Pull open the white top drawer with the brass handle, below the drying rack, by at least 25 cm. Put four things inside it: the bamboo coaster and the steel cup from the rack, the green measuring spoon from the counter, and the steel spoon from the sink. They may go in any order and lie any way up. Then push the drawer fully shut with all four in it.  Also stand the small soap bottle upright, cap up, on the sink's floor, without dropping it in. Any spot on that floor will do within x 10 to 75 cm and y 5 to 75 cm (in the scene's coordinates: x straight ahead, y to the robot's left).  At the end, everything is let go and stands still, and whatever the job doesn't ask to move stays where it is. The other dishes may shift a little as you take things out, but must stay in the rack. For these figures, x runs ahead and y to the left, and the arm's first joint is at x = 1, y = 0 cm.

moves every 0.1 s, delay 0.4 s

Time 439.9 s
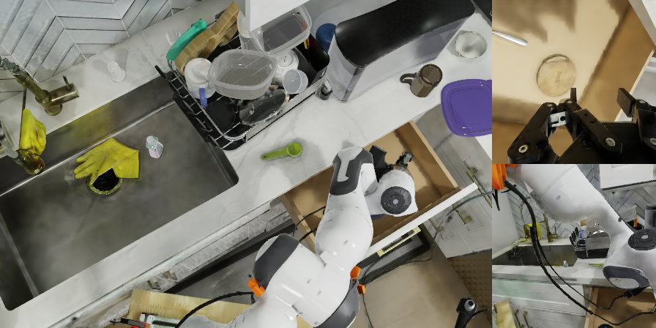C576 R612880347526586543540450577060e528761257

R419459491491481503500
R415467491491481503500
R413470491491481502500
R414471491491480502500
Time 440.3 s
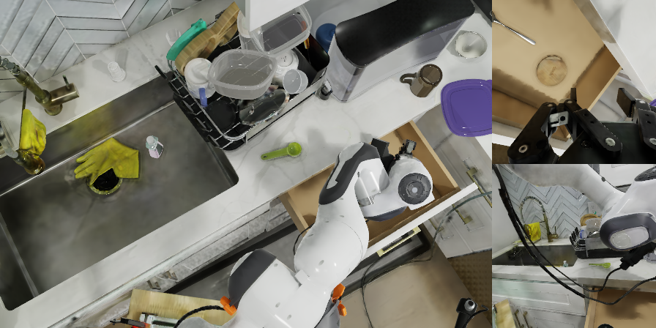C576 R604856345517590540525457587060e516749248

R414473493492480502500
R415475494492480502500
R418487498493481501500
R422498502493482501500
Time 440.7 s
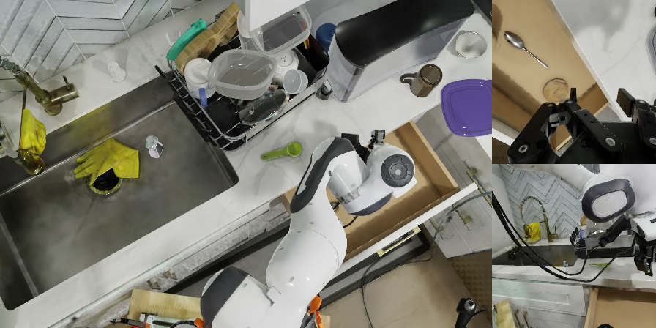C576 R578844346506594533505467594060e504741240

R430511505494485501500
R438520507495487501500
R453519505496490500500
R465517504497493500500
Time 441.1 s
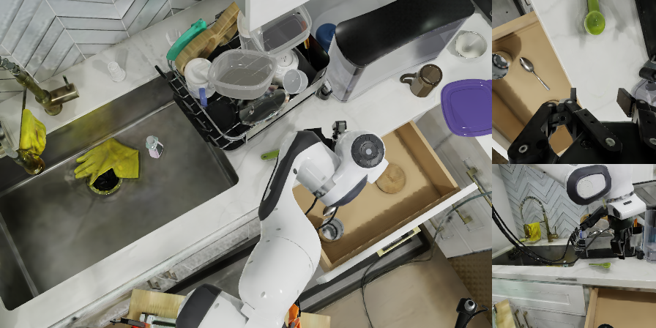C576 R557839348499596526489474596060e496738236

R480510502498496500500
R490506501
R495503500
R497501500
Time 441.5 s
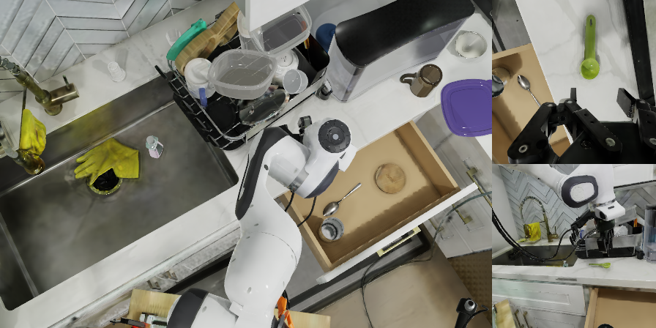C576 R539843351495598521475479595060e494738236

R497500500
R497500500
R497500500
R497500500
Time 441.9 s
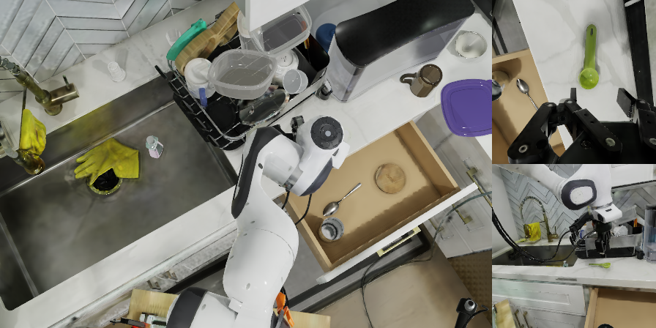C576 R536845351494598519473480594060e494738237

R498500500
hold
hold
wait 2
R499514502
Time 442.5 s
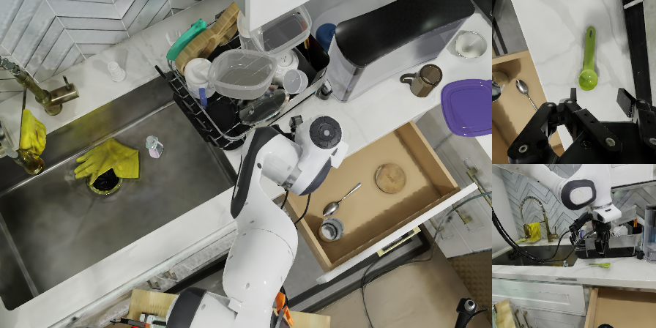C576 R535845351494598519472480594060e493738237

R498529504501499500500
R498539507
R498544509
R499539511
R500532511
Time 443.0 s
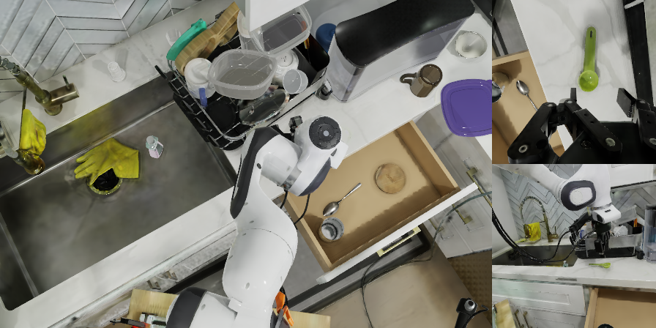C576 R535847351494598519473480594060e494738238

R500520509
R501510507
R501503506
R501500506
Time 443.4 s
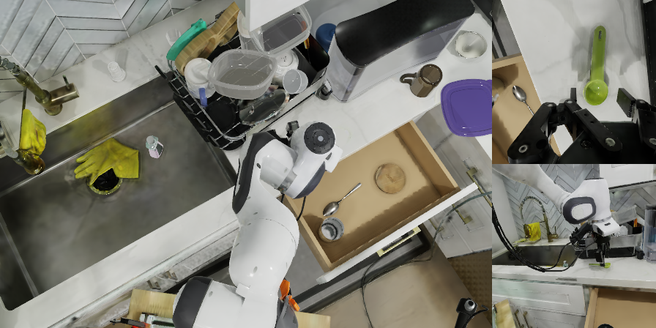C576 R534858352494598519473480594060e496740242

R501499506
R500500505
R500500505
R500500505
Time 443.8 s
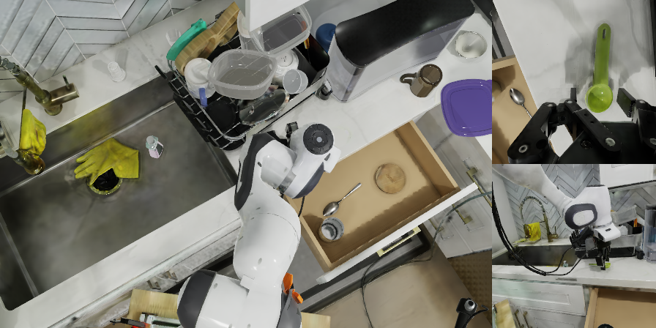C576 R534862353494598519473480594060e498741245

R500500504
R500501503
R500501502
hold
hold
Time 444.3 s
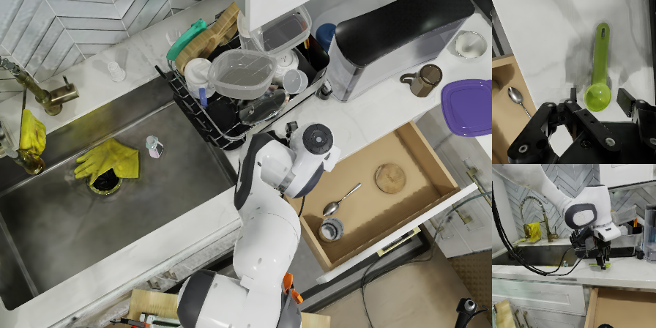C576 R534862353495598519472480594060e498741245

hold
hold
hold
hold
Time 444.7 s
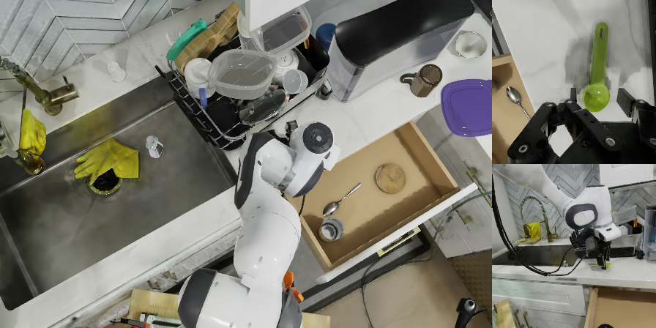C576 R534862354494598519472480594060e498742245

hold
R500501500500499500460
R500502500500499500460
R500502500500499500460
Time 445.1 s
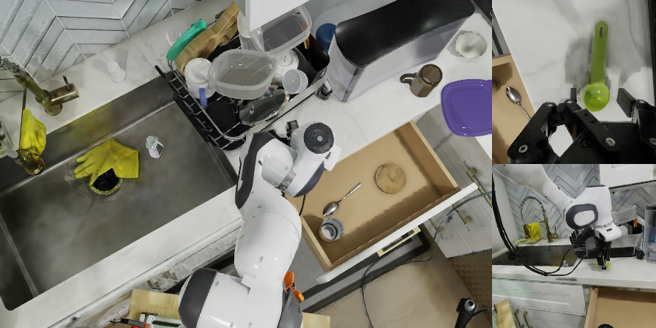C576 R534862354494598520472480594060e498742245

R500502500500500500460
R500502500500500500460
R500502500500500500460
R501488498500500500460
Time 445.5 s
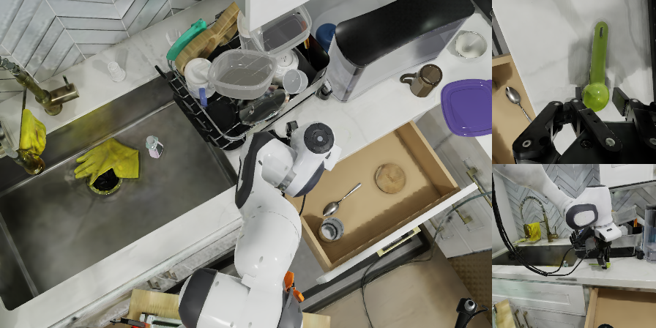C576 R534862354494598520471479594044e498742245

R503474496
R513462489499499500490
R521452481498498500490
R540461471496496499490
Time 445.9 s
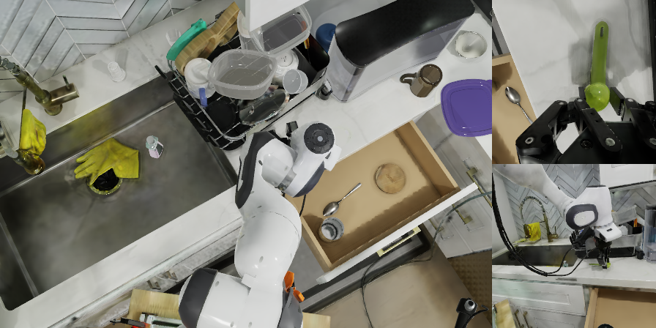C576 R534862354494598520471479594040e498742245

R555473464494495499490
R565487460493494498490
R570495459492493498490
R572499461492492497490
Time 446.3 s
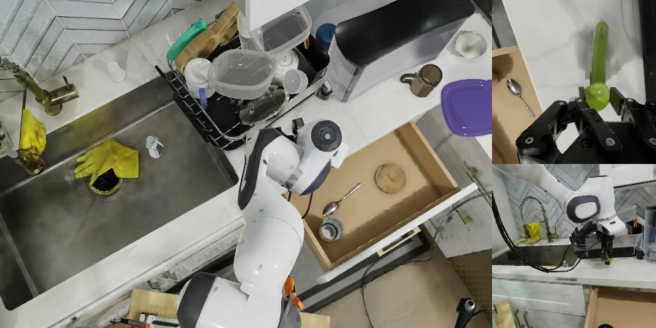C576 R539854354494598521470479593040e498741243

R572501464491492497490
R572504466491492497490
R572507467491492497490
R566521470491492498490
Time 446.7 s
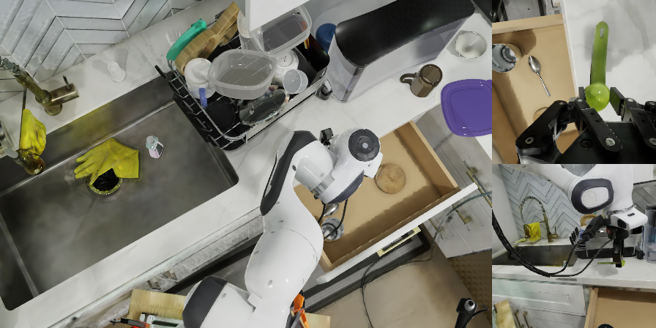C576 R558849343495598517465482592040e500740240

R560534472491493498490
R544550479492495498490
R531561485493496498490
R519567493495497498490
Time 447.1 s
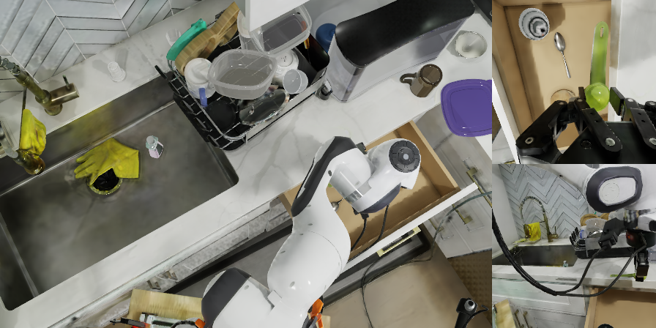C576 R580850334497599513458487590040e507743242

R512569497496498497490
R509568498497498497490
R506568498497498497490
R504567498497498498490e517530528
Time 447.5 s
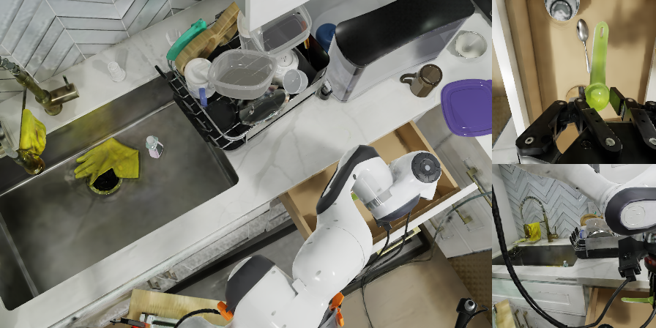C576 R592865328496600508454491588039e517749247

R503567499498499498490e516532528
R503561500
R505555501
R506541502
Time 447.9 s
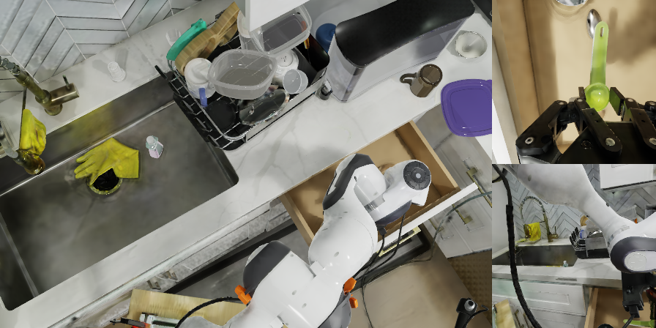C576 R593890327496600506453493588039e525758255

R507529502
R507519503
R506514503
R505507502
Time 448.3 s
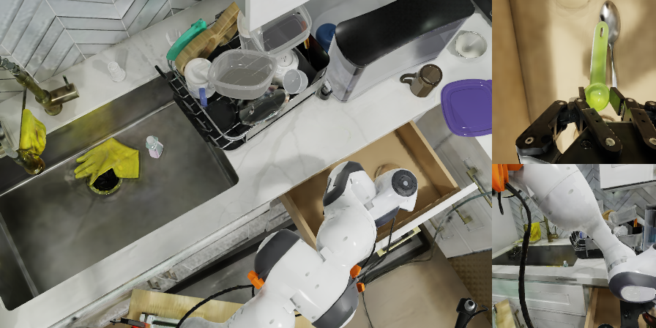C576 R592907326496600506453493588039e530766261

R504503502
R503500501
R502500501
R502500501
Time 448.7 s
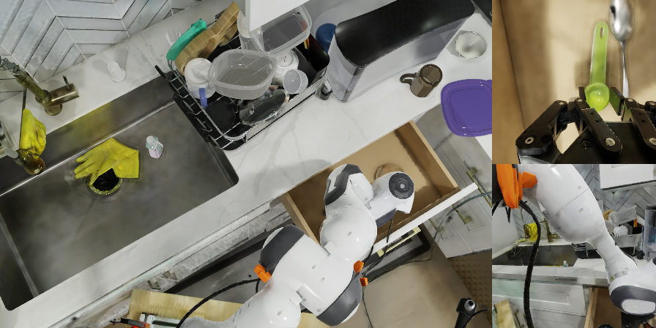C576 R593914327496600506453493588039e532771263

R502500501
R502500500
R502500499
R502501499
R502501499
hold
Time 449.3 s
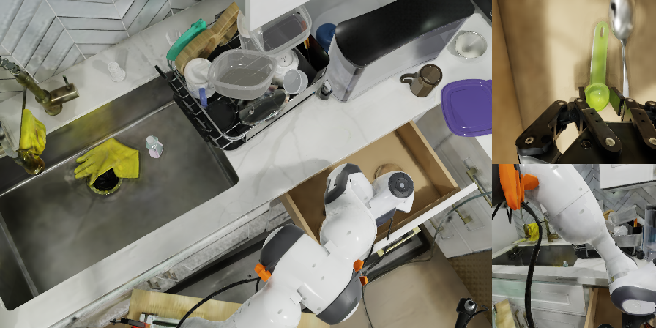C576 R593914327497600506453494588039e532771264

hold
hold
hold
hold
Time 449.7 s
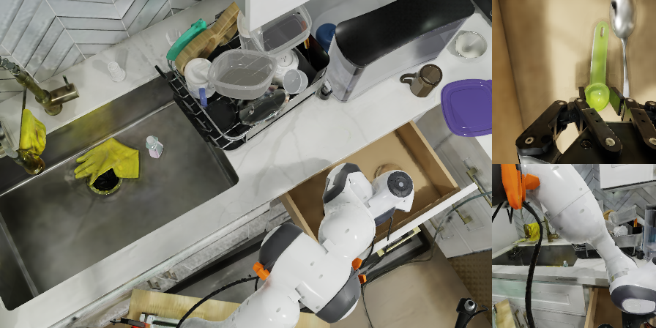C576 R594914327498600505453494588039e532771264

R500499500500500500518
R500497500500500500518
R500480500500500500518
R499463500500500500513
R500440495499508501500
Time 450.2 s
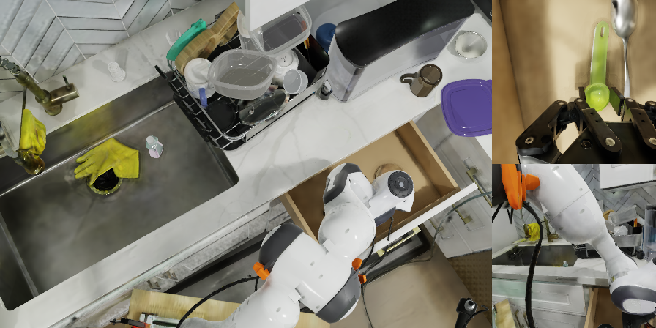C576 R594914327498600505453494588039e532771264

R498422488499517503500
R496420479498530506500
R493426472499538507500
R491437466498543508500
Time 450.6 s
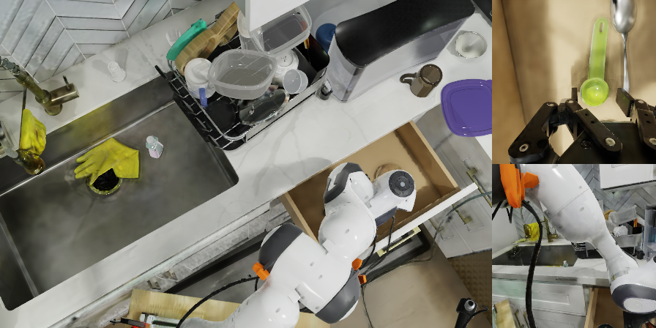C576 R596912328499600506453494588058e531770264

R489446464498546509500
R489451464498547509500
R490453464499547509500
R494457460499547509500
